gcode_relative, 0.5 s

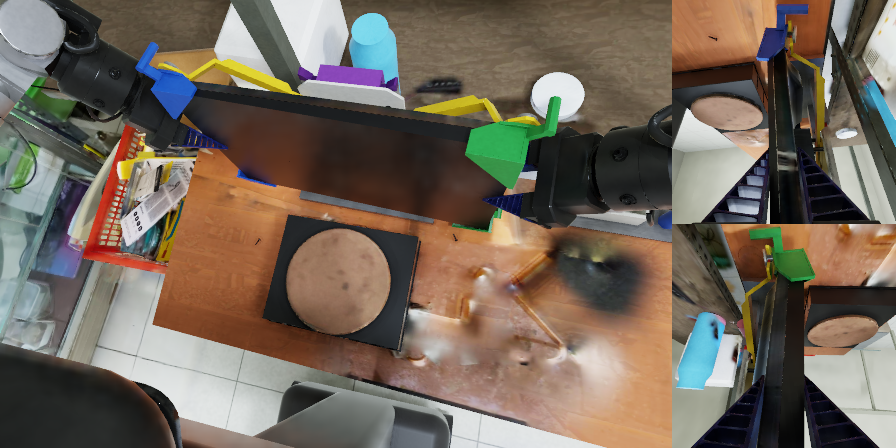R 403 -230 226, 8 66 -75, -100 4 -7, 38. L 437 189 229, -5 -56 -82, 99 -14 4, 27. Camera 179 -173 854, 22 23 -95, 18 -96 -20

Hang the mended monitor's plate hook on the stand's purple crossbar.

T1 G91 G1 X-0.1 Y-0.4 Z-10.9 A0.0 B0.0 C0.0 S0.0
T2 G91 G1 X0.4 Y0.1 Z-10.5 A0.0 B0.0 C0.0 S0.0
